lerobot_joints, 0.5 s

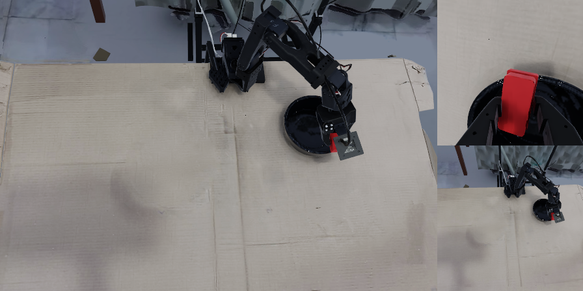R joints -46 8 6 54 -127, 184 182 76, 29 28 -92, 15 -96 -24, 18. Camera 515 -129 792, -41 10 -91, 6 99 8
{"j1.pos": -46.0, "j2.pos": 7.9, "j3.pos": 6.1, "j4.pos": 54.2, "j5.pos": -126.6, "grip.pos": 16}

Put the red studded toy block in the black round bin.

{"j1.pos": -50.2, "j2.pos": -10.3, "j3.pos": 28.0, "j4.pos": 49.1, "j5.pos": -126.7, "grip.pos": 0}
